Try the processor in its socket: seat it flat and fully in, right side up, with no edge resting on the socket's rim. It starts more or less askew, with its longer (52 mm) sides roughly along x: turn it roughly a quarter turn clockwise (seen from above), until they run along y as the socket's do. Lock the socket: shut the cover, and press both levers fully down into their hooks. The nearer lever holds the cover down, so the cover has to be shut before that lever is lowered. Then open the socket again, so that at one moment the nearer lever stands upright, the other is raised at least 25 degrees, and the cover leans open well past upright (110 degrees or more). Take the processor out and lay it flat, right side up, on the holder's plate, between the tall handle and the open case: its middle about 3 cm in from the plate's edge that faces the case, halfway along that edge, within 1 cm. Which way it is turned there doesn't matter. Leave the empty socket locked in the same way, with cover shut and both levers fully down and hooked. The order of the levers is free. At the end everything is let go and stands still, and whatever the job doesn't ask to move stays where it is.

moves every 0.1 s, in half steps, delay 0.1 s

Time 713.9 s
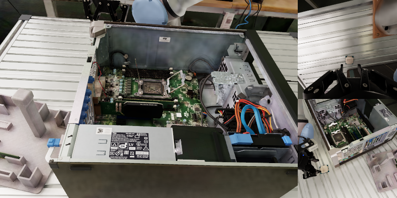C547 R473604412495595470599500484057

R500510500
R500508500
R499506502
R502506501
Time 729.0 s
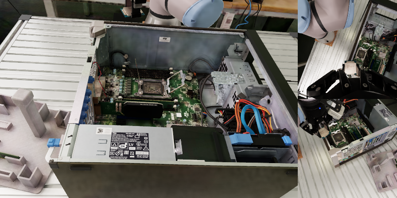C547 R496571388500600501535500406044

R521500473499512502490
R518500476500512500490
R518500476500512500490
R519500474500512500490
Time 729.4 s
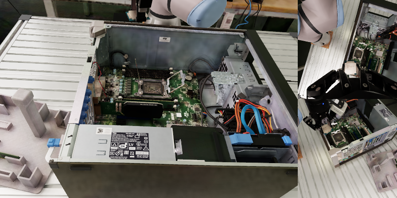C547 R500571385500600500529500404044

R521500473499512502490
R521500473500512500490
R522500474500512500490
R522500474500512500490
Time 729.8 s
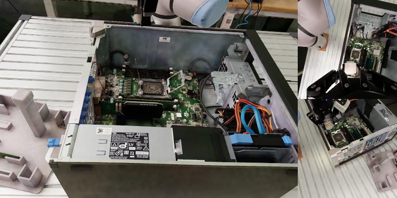C547 R503571380500600500522500402044

R520500477499512502490
R517504477500514500490
R518508476500514500490
R519512474500516500490
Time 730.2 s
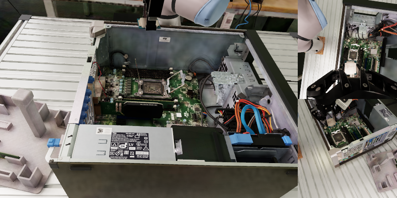C547 R507571376500600500514500401044

R519512474500516500490
R519514474500516500490
R514510483500510500490
R510514488
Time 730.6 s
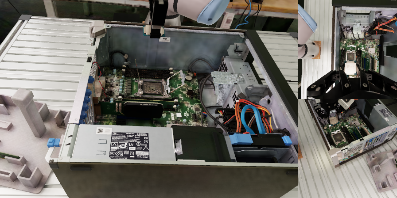C547 R510573372500600501504501400044

R508522491
R511532491
R511534491
R511532491
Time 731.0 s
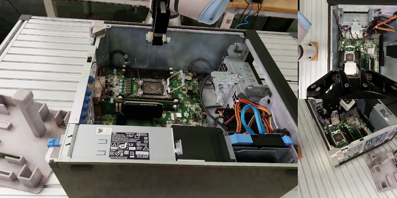C547 R511577370500600500503500400044

R507522492
R503522497
R502526501
R502534501
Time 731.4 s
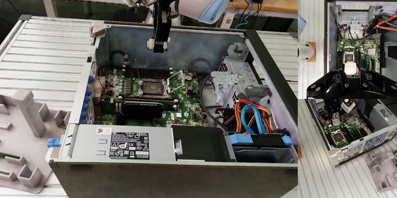C547 R512581368500600500503500400044

R503534500
R501536498
R503536500
R502530501
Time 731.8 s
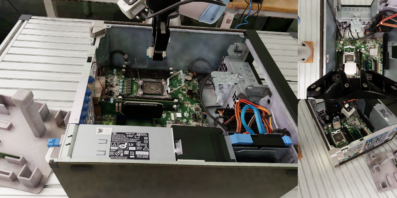C547 R512587368500600500503500400044

R502528501
R502530501
R502534501
R502536501
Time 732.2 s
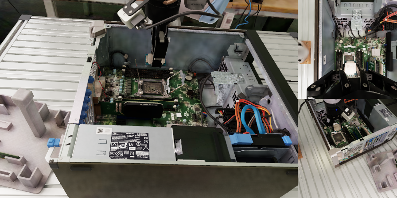C547 R512593368500600500503500400044

R502534501
R502532501
R502528501
R502520501
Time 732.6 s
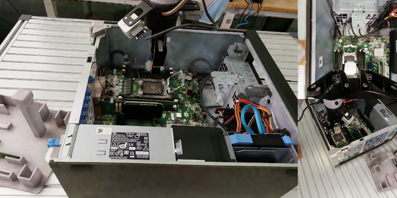C547 R512598368500600500503500400044

R502518501
R502518501
R502522501
R502520501
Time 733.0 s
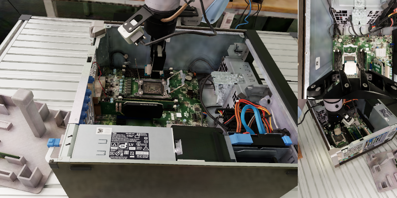C547 R512602368500600500503500400044

R502518501
R502516501
R502514501
R502514501
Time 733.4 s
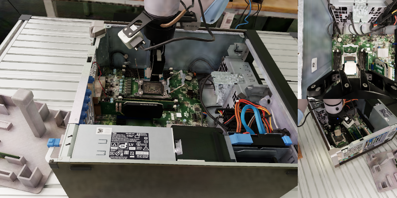C547 R512605368500600500503500400044

R502512501
R503512500
R503510500
R502510501
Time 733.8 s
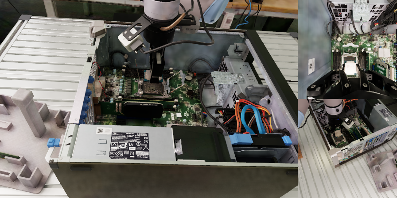C547 R512606368500600500503500400044

R502508501
R502508501
R502508501
R502508501
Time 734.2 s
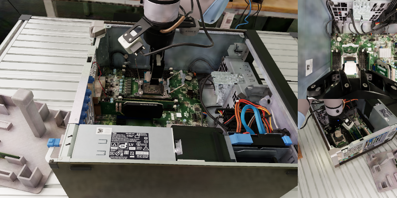C547 R512608368500600500503500400044

R502508501
R502506501
R502506501
R502506501
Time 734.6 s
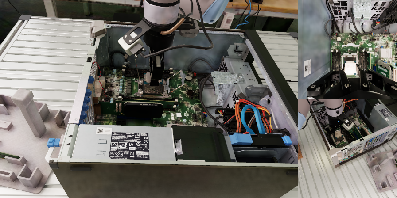C547 R512609368500600500503500400044

R502508501
R502508501
R502508501
R502506501
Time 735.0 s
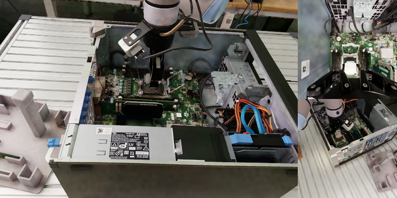C547 R512610368500600500503500400044

R502504501
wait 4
R500504500
R500508500
R500510500500502500490
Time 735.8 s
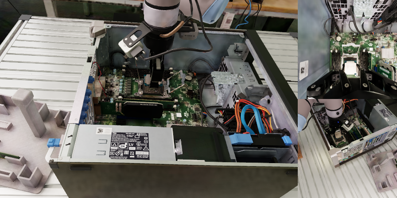C547 R512611368500600500503500400044

R500510500
R500508500
R500508500
R502506501
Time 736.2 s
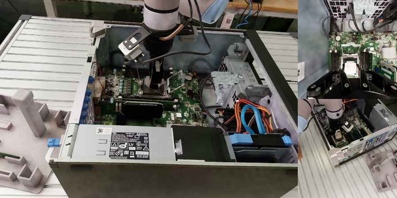C547 R512612368500600500502500400044

R502506501
R500506500
R501506498
R501506498
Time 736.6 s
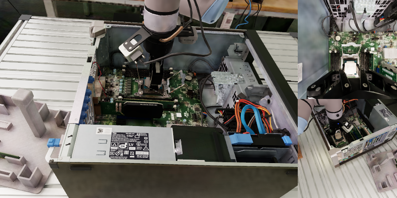C547 R513613368500600500502500400044

R500506500
R500506500
R500506500
R500504500
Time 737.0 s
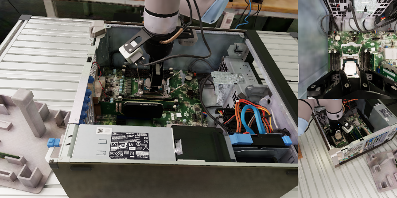C547 R513614368500600500502500400044

R500504500
R500506500
R500506500
hold
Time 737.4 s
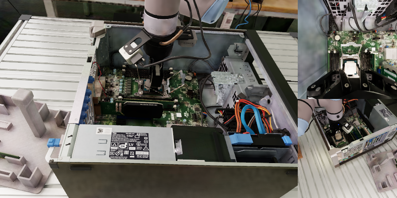C547 R513615368500600500502500400044

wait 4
R500502500
R500504500
R500506500
R500504500
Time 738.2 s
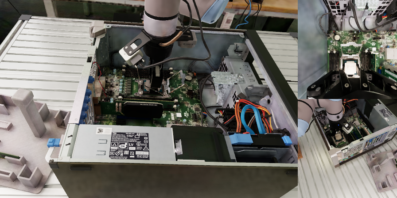C547 R513616368500600500502500400044

R500504500
hold
hold
hold
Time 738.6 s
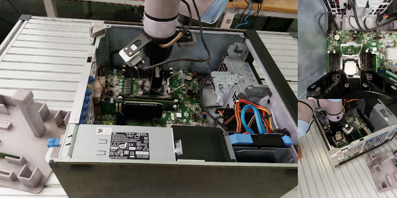C547 R513617368500600500502500400044

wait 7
R500502500
hold
hold
hold
hold
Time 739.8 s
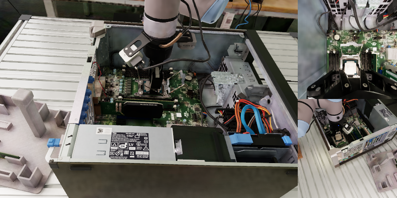C547 R513617368500600500502500400044

hold
hold
R500502500
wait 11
R500502500
hold
hold
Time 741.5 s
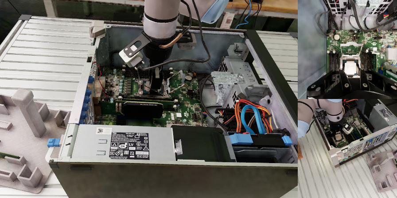C547 R513617368500600500502500400044

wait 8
R502502501
hold
hold
hold
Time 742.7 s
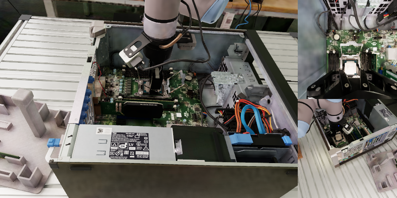C547 R513617368500600500502500400044

hold
hold
R502500501500500500514
R502500501500500500507
R502500501500500500507
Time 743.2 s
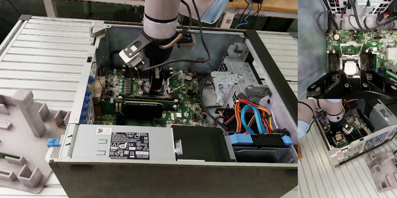C547 R513617368500600500502500400046

hold
R500496497
R500492497
R500492497
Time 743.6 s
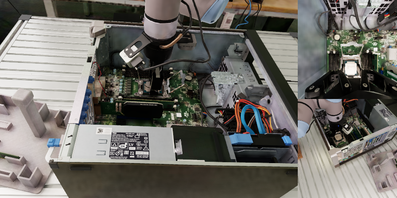C547 R513617369500600500502500400051

R498494499
hold
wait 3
R498488499
R500476497
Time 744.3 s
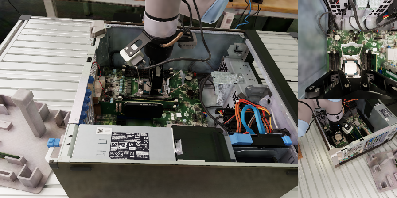C547 R513617369500600500502500400051

R500466497
R500466497
R508470499500500500460
R514472499500500500460
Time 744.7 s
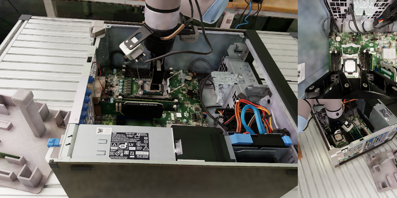C547 R513611368500600500502500400051

R521474500500500500460
R520472499500500500464
R521472500500500500479
R520472499500500500490
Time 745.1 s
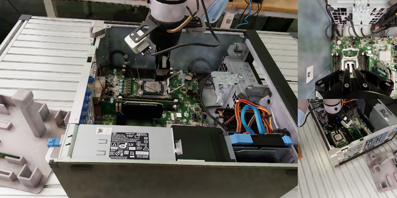C547 R517606369500600500502500400003

R517478499
R520480499
R521480500
R527476499
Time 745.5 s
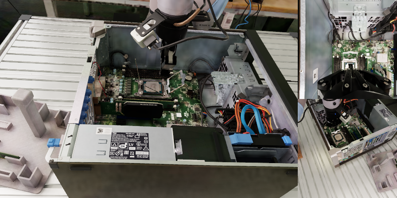C547 R520603369500600500502500400001

R524476500
R527478499
R524478500
R527486499
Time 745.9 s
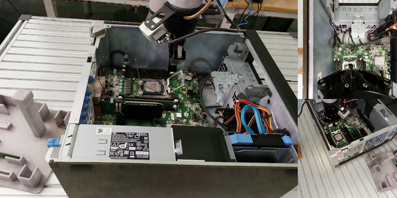C547 R525599369500600500502500400001

R530490499
R533496499
R533494499
R531496501
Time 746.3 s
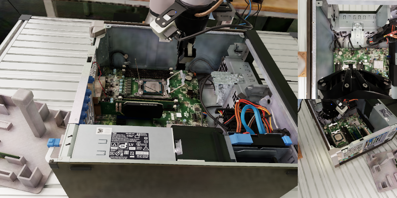C547 R530597369500600500502500400001

R533496502
R523498501
R518506500
R518514500
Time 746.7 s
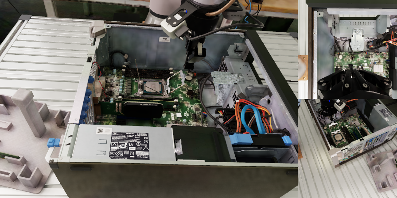C547 R535597369500600500502500400001

R524522500
R526522501
R513526500
R504530501
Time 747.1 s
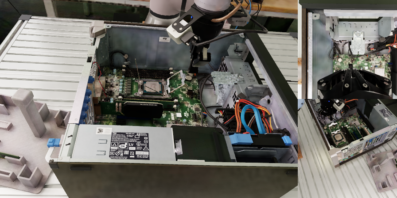C547 R539600369500600500502500400001

R496534502
R496534502
R483520501
R473506501
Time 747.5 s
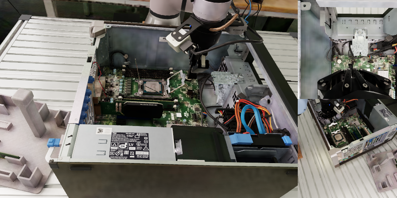C547 R539605369500600500502500400001

R476498500
R479494500
R476492500
R473490501
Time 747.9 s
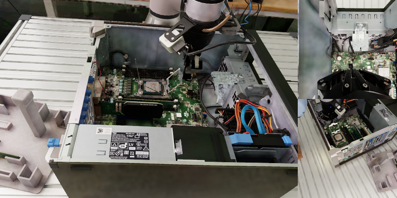C547 R534605369500600500502500400001

R473488498
R473486498
R476486498
R474488499
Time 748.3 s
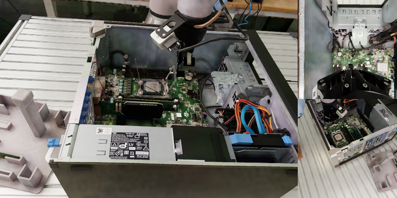C547 R530603369500600500502500400001

R473490498
R473490498
R473492498500500500540
R472492499500500500540
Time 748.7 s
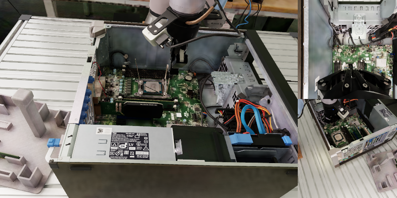C547 R525602369500600500502500400001

R467492498500500500540
R480494499498500499540
R479492497498500499540
R477490499500500500528
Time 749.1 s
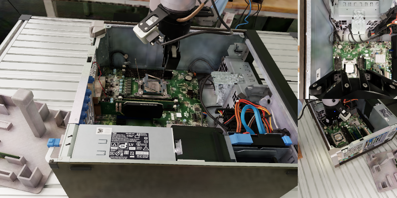C547 R520600368500600500502500400042

R469488499502500501516
R467488498
R466488500
R477490499
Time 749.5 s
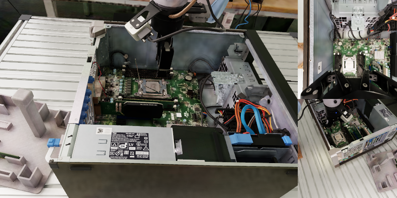C547 R515599368500600500502500400064

R477492499
R474492499
R466492500
R467492498
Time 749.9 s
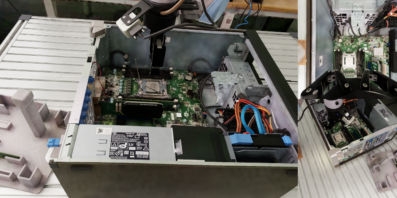C547 R511597368500600500502500400064

R467492498
R477494499
R477496499
R474498499
